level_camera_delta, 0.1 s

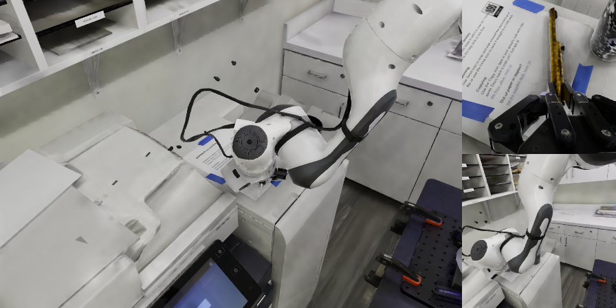R 79 723 721, 15 82 56, 96 0 -26, 19. Camera 744, -1 66 75, 100 2 0

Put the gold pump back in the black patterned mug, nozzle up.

R500455499487500504481
